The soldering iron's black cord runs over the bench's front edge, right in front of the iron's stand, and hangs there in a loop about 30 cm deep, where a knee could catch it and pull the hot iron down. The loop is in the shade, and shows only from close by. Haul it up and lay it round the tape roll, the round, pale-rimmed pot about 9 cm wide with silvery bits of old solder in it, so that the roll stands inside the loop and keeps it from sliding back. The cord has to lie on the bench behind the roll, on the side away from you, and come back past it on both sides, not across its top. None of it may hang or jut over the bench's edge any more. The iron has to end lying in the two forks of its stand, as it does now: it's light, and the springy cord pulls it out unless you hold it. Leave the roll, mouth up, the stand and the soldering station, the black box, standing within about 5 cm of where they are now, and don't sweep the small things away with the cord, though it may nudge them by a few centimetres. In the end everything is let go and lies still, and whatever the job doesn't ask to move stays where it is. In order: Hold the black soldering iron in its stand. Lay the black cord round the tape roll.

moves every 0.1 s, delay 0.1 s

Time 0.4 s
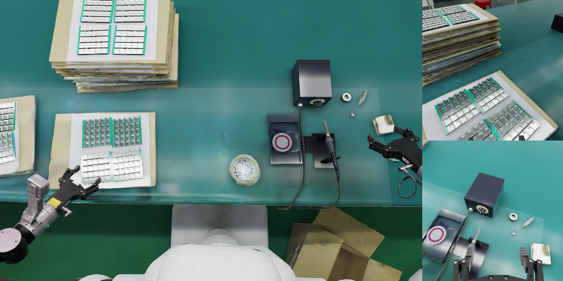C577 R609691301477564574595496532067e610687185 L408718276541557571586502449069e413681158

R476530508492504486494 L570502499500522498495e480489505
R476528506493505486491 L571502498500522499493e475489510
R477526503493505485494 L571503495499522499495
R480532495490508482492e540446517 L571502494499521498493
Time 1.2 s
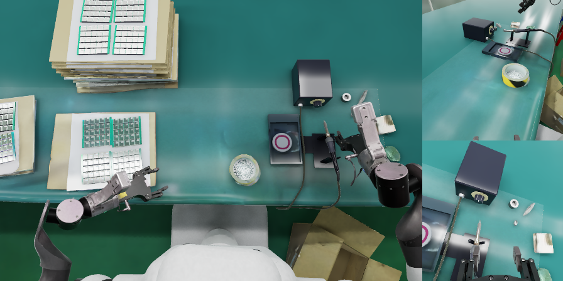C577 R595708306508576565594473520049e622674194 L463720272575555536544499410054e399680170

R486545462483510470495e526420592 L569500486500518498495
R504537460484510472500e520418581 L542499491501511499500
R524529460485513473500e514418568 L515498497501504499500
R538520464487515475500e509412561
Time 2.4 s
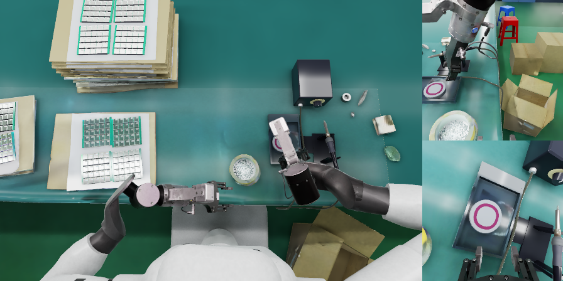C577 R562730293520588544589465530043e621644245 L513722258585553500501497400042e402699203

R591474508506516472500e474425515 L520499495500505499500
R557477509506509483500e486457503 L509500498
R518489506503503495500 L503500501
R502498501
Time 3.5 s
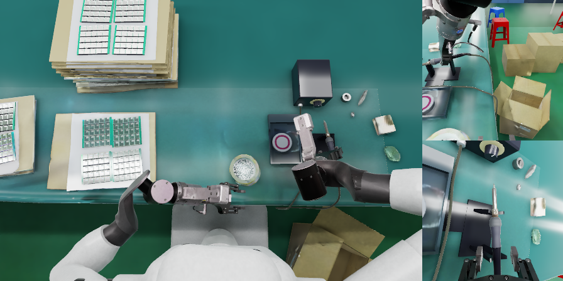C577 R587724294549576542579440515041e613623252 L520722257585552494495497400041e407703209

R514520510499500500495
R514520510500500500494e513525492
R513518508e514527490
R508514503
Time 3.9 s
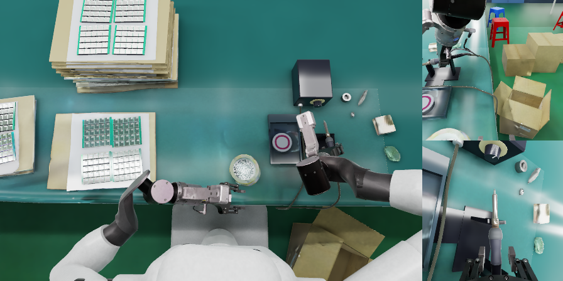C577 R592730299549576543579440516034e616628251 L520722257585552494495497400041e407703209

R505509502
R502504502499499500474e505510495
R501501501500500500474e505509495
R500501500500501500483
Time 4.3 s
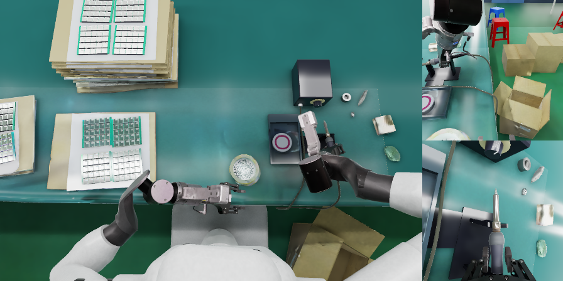C577 R593733300549576543579440517020e618633249 L520722257585552494495497400041e407703209

R500501500500500500492
R500500500500500500492
R500500500500500500492
hold
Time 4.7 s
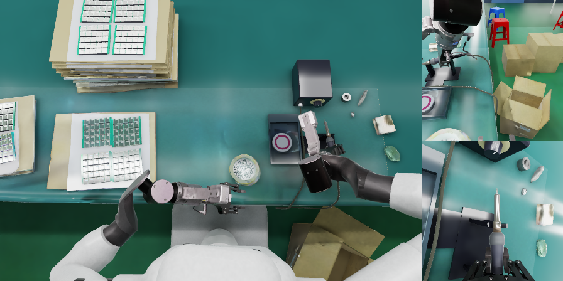C577 R593733300549576543579440517016e619634248 L520722257585552494495497400041e407703209

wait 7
R499500500500501503490
R499500500499501507490
R499500500499503516490e524511461
R498500500499505522490e529516445
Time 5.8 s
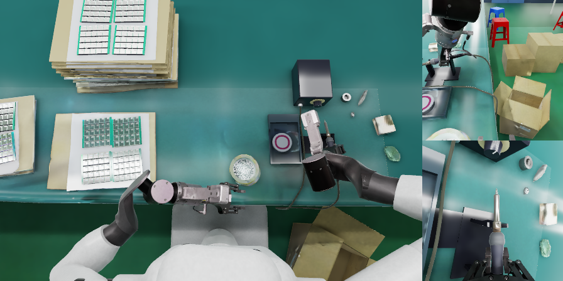C577 R593734300544580541583446516016e622634243 L520722257585552494495497400041e407703209

R499499499499507529490
R498499500498507532490
R499497500498508533490
R500496501498508532490
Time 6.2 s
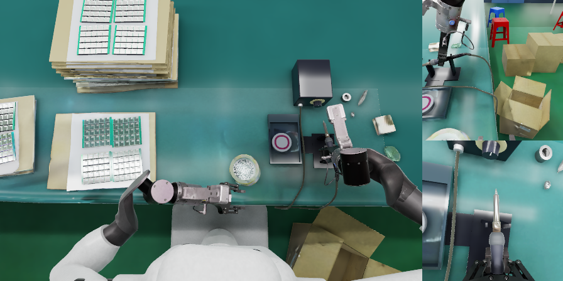C577 R592734299511592537598485510016e630639221 L520722257585552494495497400041e407703209

R501496502498508532490
R502496503498508532490
R503497503498509531490
R504498502498509531490
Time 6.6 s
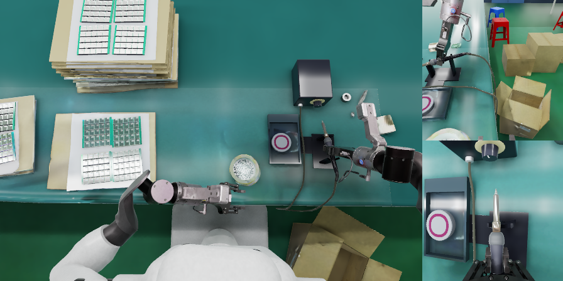C577 R589733299470589535595532500016e632643208 L520722257585552494495497400041e407703209

R504500499497508531490
R505502499497507531490
R504502500497507531490
R504504499496507530490
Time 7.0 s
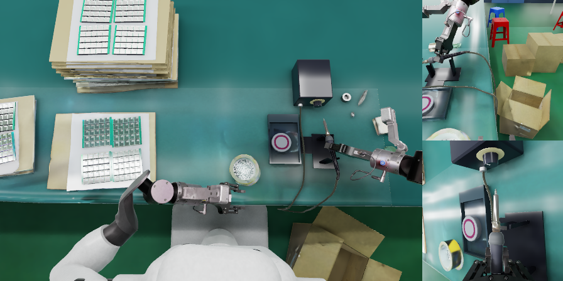C577 R589731300436566538569572490016e632643209 L520722257585552494495497400041e407703209

R504505498496506528490
R503507496496505525490e495516531
R502507496496504520490e495521521
R500506496497504519490
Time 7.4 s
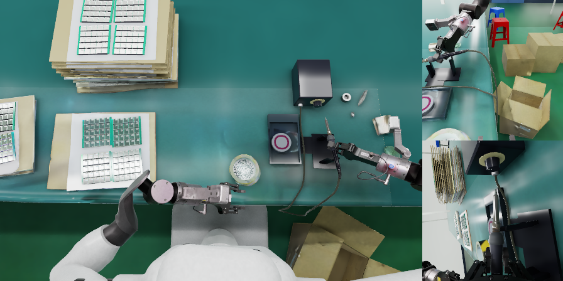C577 R589730301418538543535592484016e630644222 L520722257585552494495497400041e407703209

R500507496497502512490
R499505497498501506490
R500502499
R500502498
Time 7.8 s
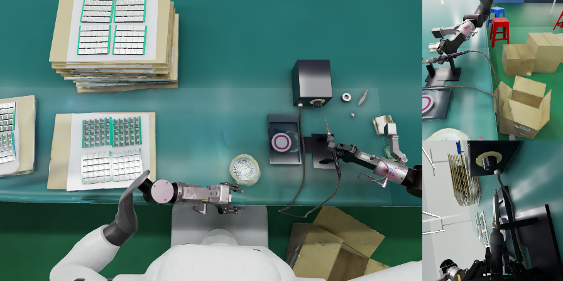C577 R589731300415525545519596481016e629649227 L520722257585552494495497400041e407703209

hold
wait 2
R500500499499500500490 L502501499501499500500
R500499500497501501490 L503503499501498499500
R499495501494503503490 L507506497501498497500
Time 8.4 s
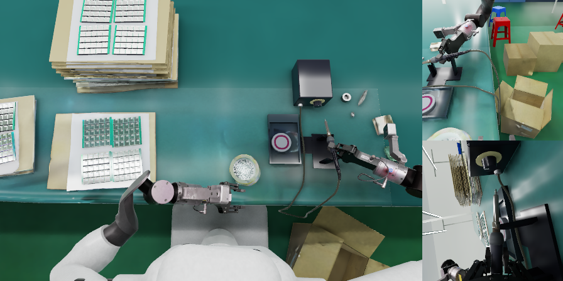C577 R589731300415525545518596480016e629650227 L520722257585552496496499400041e407703208

R499492502492504504490 L509509497501497495500
R498488503492504505490 L510512496501496495500
R498487504492505505490 L510513495501496495500
R498488504494504505490 L509510495500497496500
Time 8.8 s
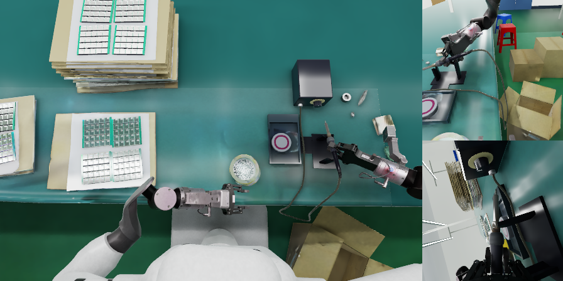C577 R589730300416527547512594467016e629648224 L524725257588547501501502400041e408703203

R498489504495503504490 L507509496500497497500
R499492504497503503490e502500492 L504506497500498498500
R499492503499502502490e502501492 L503505496500499498500
R499495501 L501502498
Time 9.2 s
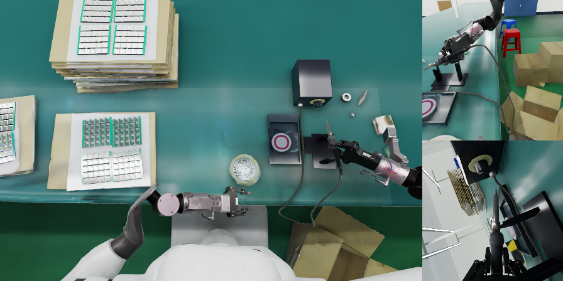C577 R588727300417527549507592460016e630647222 L526728256590543505504503400041e410704199

R499496501 L500501498
R499497502 L500501499
R499497502
R500497502
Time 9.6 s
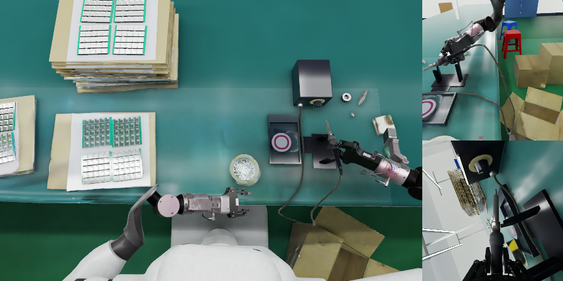C577 R588727300417527549506591460016e630647221 L527729256591542505504503400041e410704198

R500498501
hold
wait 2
L506503500497500500500
L511506500495499500500
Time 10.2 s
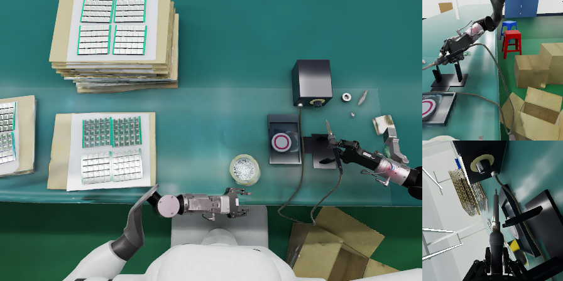C577 R588727301417526549505592460016e630647221 L527729256590542505504502400041e411704198

L524512499491497498492
L534517499487496497492
L540520498484496497489
L542520499484495497493
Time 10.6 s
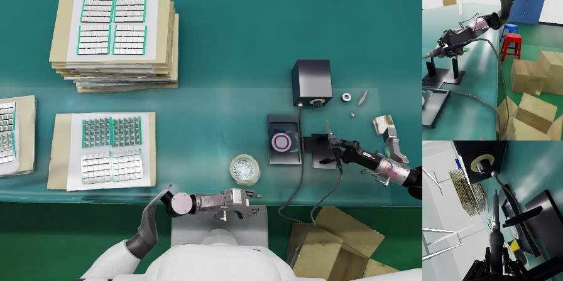C577 R588727301417526549505592460016e630647221 L537735255591541503509487401034e420708198

L539518499486496497491
L536517498489497498494
L528513500494498499494
L523510500
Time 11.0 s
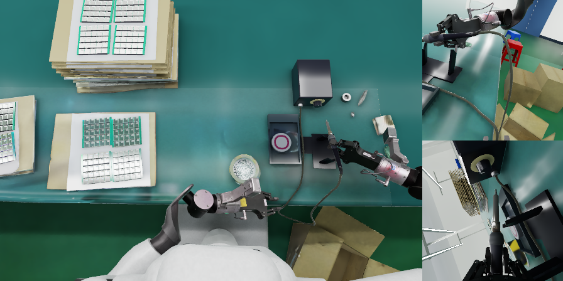C577 R588727301417526549505592460016e630647221 L551743254592539501514470406024e434713198

L517507502
L514505501
L509503501
L506501501
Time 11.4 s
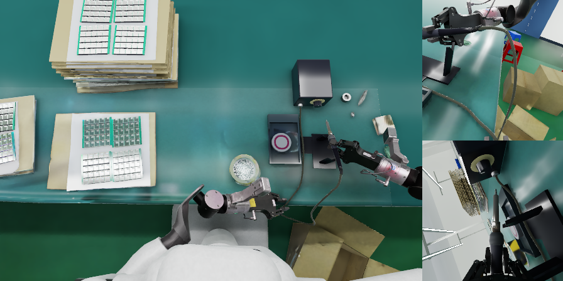C577 R588727301417526549505592460016e630647221 L558746254592539501514468406022e439714199

L502501501500500500478e497501507
L501501501500500500478e496500507
L499501501500501500488
hold
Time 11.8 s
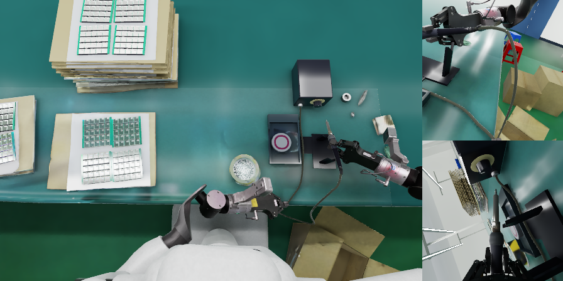C577 R588727301417526549505592460016e630647221 L559746254592538500514468406000e439714201

hold
hold
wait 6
L495498500500500500514
L491496500500500500507
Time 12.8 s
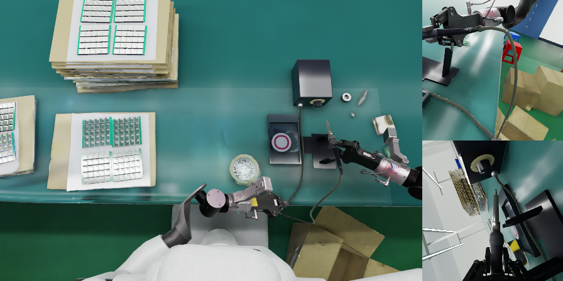C577 R588727301417526549505592460016e630647221 L558746254592538500513468406001e438714201

L485494500500499501515
L482493498500500501510
L482493498500500500518
L485494500500500500512
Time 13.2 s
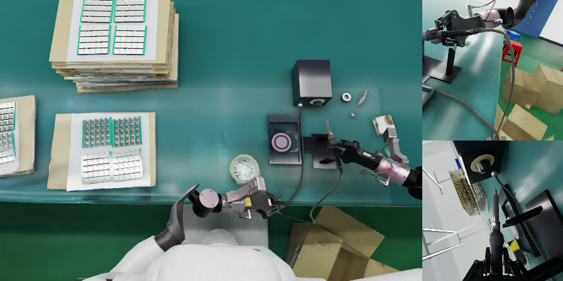C577 R588727301417526549505592460016e630647221 L553743254592539500513469406017e434713200

L490496499500500500510
L493497499500500500505
L497499498
hold
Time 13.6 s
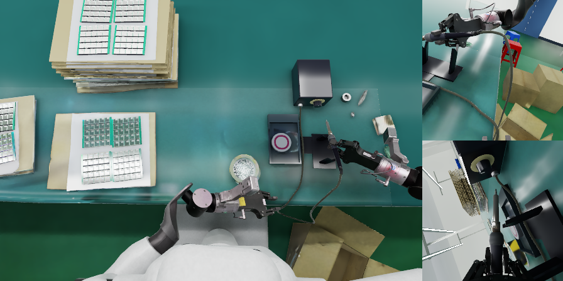C577 R588727301417526549505592460016e630647221 L549742254592539500513469406028e431712199

hold
hold
L503500500502500500500
L506501502504501500500
L513504503509504500505
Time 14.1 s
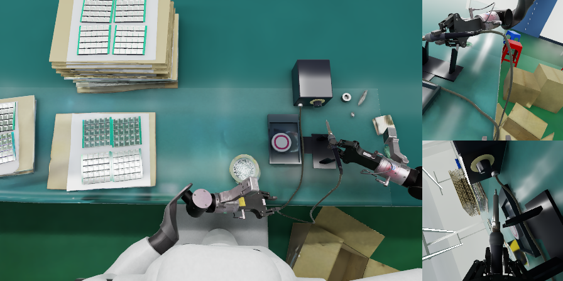C577 R588726301417526549505592460016e630647221 L549742254592539501513470405029e431712200

L518506506513505500505
L521506506513505500506
L520506505511505500500
L517505503506503500500
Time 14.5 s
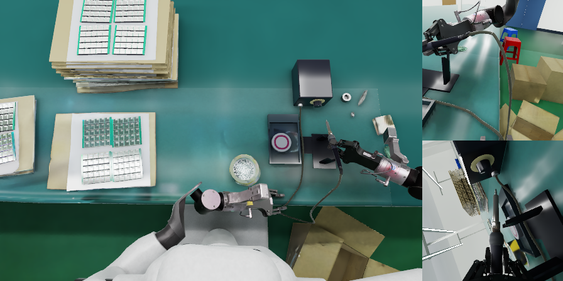C577 R588726301417526549505592460016e630647221 L556745256592538501507486401034e434713204

L515505502
L512504501
L510503501
L507502501
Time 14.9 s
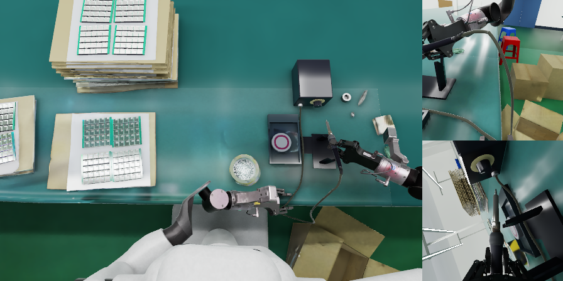C577 R588726301417526549505592460016e630647221 L561746256592538501505489401035e438714207

L505502500
L502502500501500500464
L500502500501500501464e497500505
L500501500500500501476e497500505
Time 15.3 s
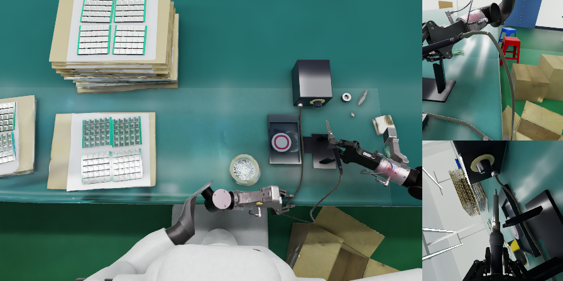C577 R588726301417526549505592460016e630647221 L563746256593538501505489401019e439714208

L499501501500500501487
L499501501500500500487
L499501501501500500487
hold
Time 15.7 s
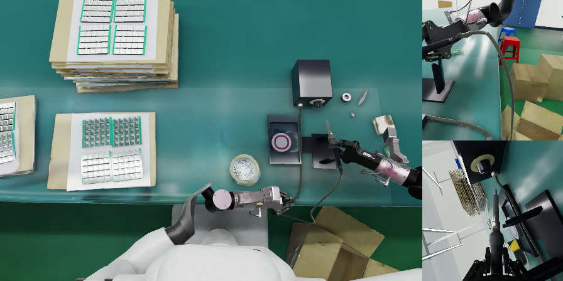C577 R588726301417526549505592460016e630647221 L563746256593538501505489401014e439714209

hold
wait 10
L499496501498500502490
L498491502496500504490
L494476505491501507490
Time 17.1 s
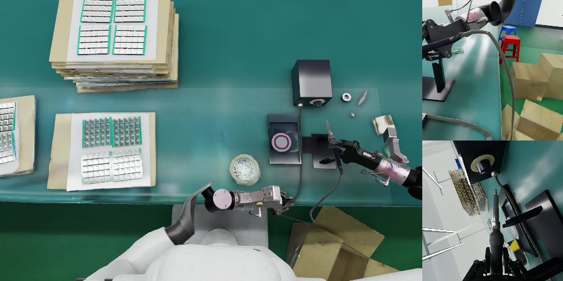C577 R588726301417526549505592460016e630647221 L562746257591540500506488401014e439714210

R500501500501499499490 L491463506487501510490
R500502500501499498490 L487451511485502512489
R500502500502498498490 L483447514483503513490
R499502499503497497490 L480447517482503512491
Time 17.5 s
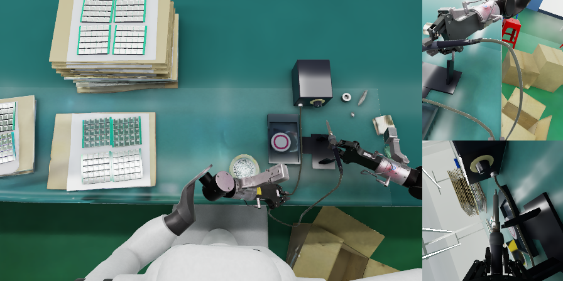C577 R589727300417527548507592461016e630647221 L556734261582556490510469405009e440713220

R499501501502498497490 L490464511490502507494
R499502500502498497490 L486469513490501512494e454436605
R499502500503497496490 L478465512485503518495e457409614
R500503499504497495490 L466453521479503524495e461378621
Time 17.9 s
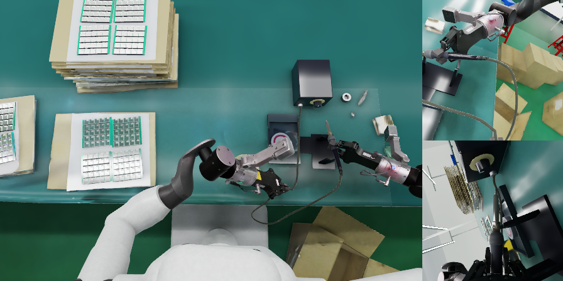C577 R589728300417530546513593464016e630647221 L553721265578559480510457410006e437705243

R500503500505497495490 L459447529479504527495e468353616
R500503499505497495490 L453441537480505529495e476332605
R499503499504496495490 L451439547486505528495e486325585
R499503500504496495490 L453439560494504526495e497330560
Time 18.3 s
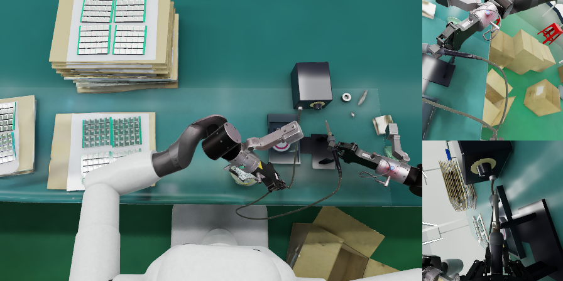C577 R589730300417533545521593470016e630647221 L547711267566566464509445417006e431680267

R500503500505497495490 L462444567504504518495e505363533
R500503500505497495490 L471453565512506510495e511397513
R499502500504497495490 L484469554519509502496e510434501
R499502500504497496490 L492486540520513499496
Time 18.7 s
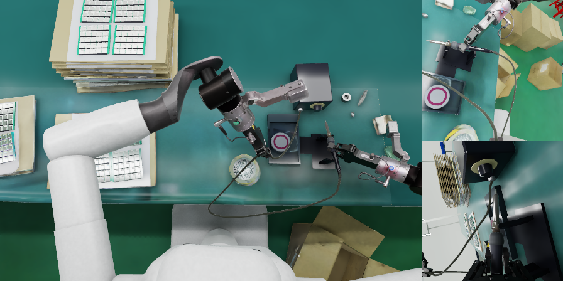C577 R589731299418537543529593477016e630647221 L536694288550579464510453412005e432638280

R500502499503498496490 L494490536520514497496
R500503499502498496490 L495490536520513496496
R501503499502499497490 L495492530517511497496
R501504499 L496493524514509497496
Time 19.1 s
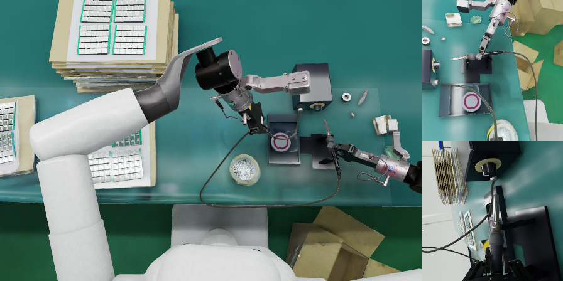C577 R589731300418539542534592482016e630646220 L533690303548585478491480402005e434627279

R501503499 L498496515509506498496
R501503498 L499497509505504499496
R501503498 L500499505
R501503498
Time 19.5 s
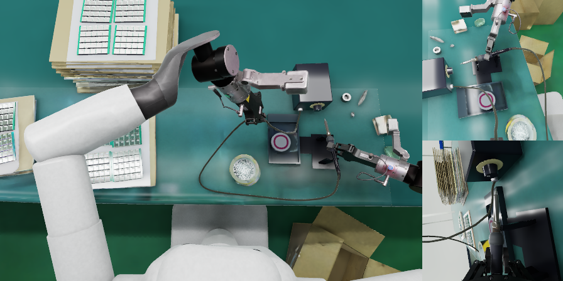C577 R589731300418538543534592483016e630646220 L532688309549586484483492402005e434625278

R501503498
R501503498
R501503498
R501503498
R501503498
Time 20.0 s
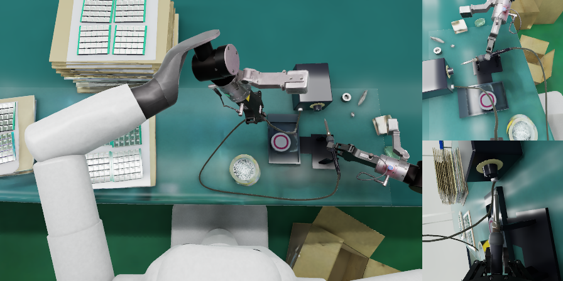C577 R589731300418538543534592483016e631646220 L533688309549586484482492402005e434625278

R501503498
R501501498500499497490 L504506497501501498496
R501499498500499496490 L507512495502503497496
R501499498500498493490 L515528486503506495496
R501500499500498491490 L521539482506508492496
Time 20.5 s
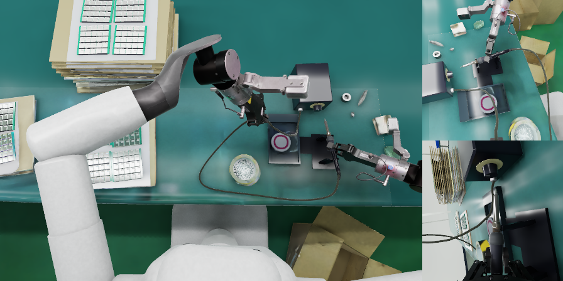C577 R589732300420542542539591483016e631646219 L535691309551585486479496402005e434627279

R501500499501497488490 L524545475505510491496
R501500499501497486490 L523544475504510492496
R501499499501497484490 L523542474503510493496e506539503
R501499500502496483490 L524540472502510494496e510539502
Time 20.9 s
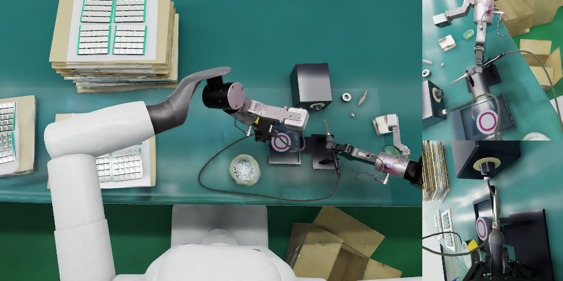C577 R589732300427556539555582485016e631643214 L544707301559580486467508406005e435638280

R501499500502496482490 L526537472501509493496
R501499500502496481490 L525537473501510494496
R501499500502496481490 L521537475502509495496
R501499500502496481490 L519536475503508494496
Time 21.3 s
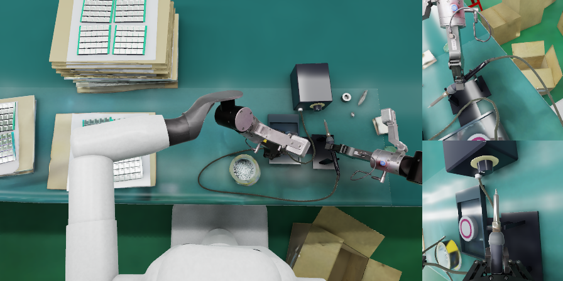C577 R590733299442573537575565490016e632642208 L554721291563575480455515412005e439651281

R501500500502495481490 L513532473504507493496e502530495
R501500500502495482490 L507529471504505494496e496530493
R501500500501496484490 L500523468505503492496
R501501500501497485490 L494519468506502491496
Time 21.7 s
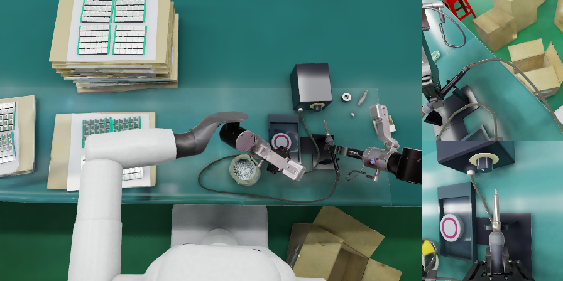C577 R590734299461585535590543496016e632642207 L559733282569570480449527418005e440661279

R500501500501497487490 L488519467506500492496
R500501501501497489490 L486518467507500493496
R500501501501498492490 L487515469505500494496
R500501501501498495490 L489511475504500494496e481518488
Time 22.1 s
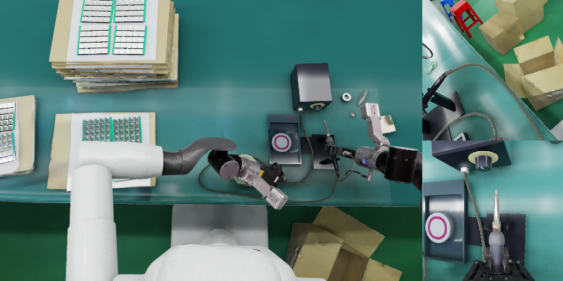C577 R591734299475590535596527499016e632642208 L555740272577563488453542422005e432667276

L493508482502500496496e487515490
L496505486500500498496
L499502493
L498502495
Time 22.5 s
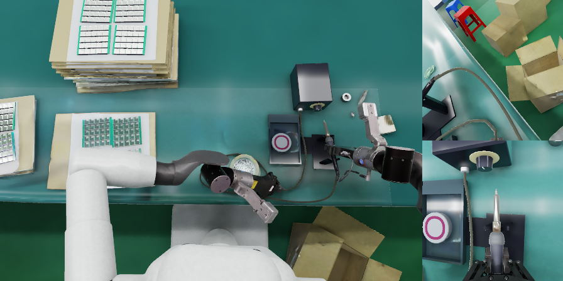C577 R591734299477591535597525500016e632642208 L553742266580560490455547424005e427671273

L499501497
L499501497
L499501497
L499501497
L500501497
L500501498
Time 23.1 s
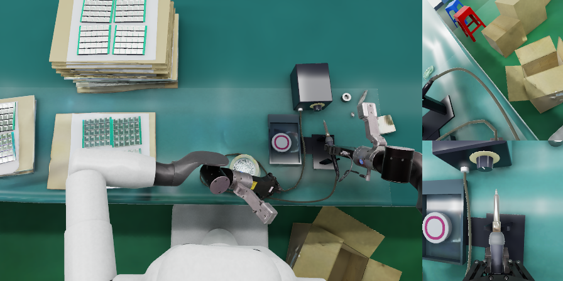C577 R591734299477591535597525501016e632642208 L552742266580560490455547424005e427671273

hold
hold
hold
L500500500500500500514
L500500500500500500510
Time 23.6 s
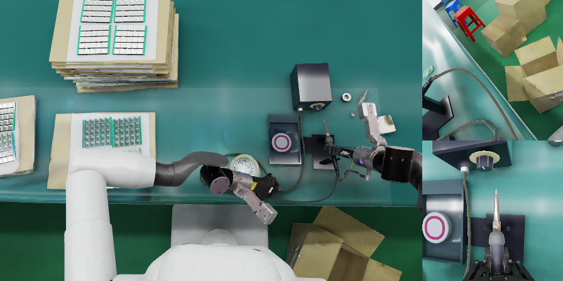C577 R591734299477591535597525501016e632642208 L552742265580560490455547424006e427671273

L500500500500500500507
hold
hold
hold
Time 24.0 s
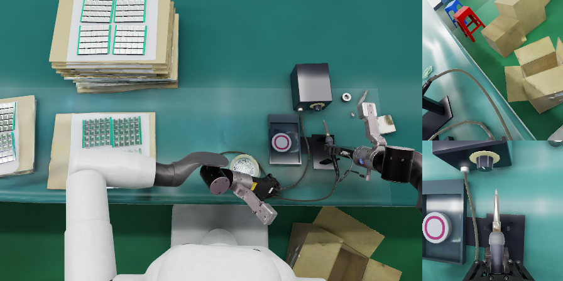C577 R591734299477591535597525501016e632642208 L552742265580560490455546424014e427671272

L500500501500500500510
L500500501500500500510
L500500501500500500507
hold
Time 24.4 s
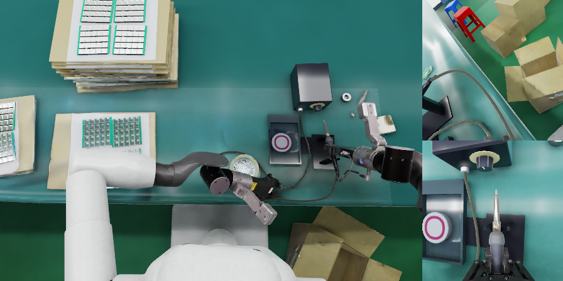C577 R591734299477591535597525501016e632642208 L552742265580560490455546424022e427671272

hold
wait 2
L496496501
L492493501
L481485503
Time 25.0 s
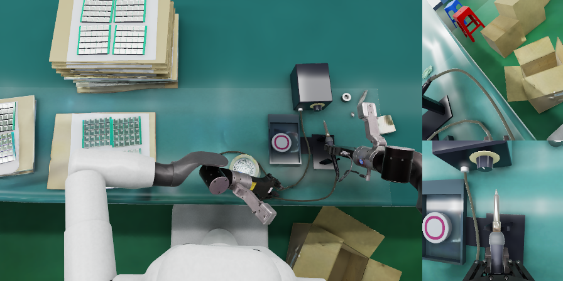C577 R591734299477591535597525501016e632642208 L551742265579560489455546424023e425670272

L472479505
L463474510
L459472513
L454470518e454482477
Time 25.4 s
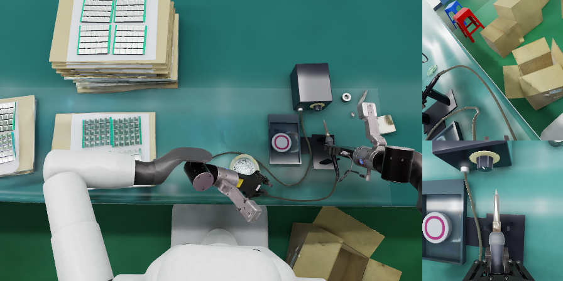C577 R591734299477591535597524501016e632642208 L539734267579560489455546424023e414664270

L451470520e454483471
L451470521
L451470520
L452470521
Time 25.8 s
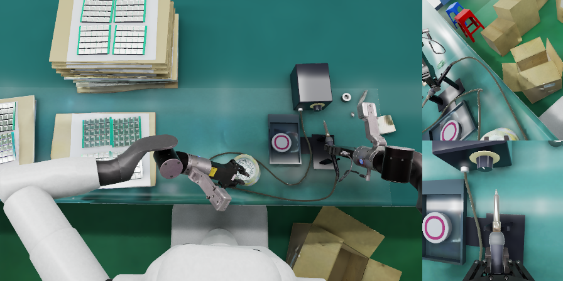C577 R591734299477591535597524501016e632642208 L520723274579560488454545424023e397656260

L452471521
L460475518e477492470
L467479515e483497474
L479487509
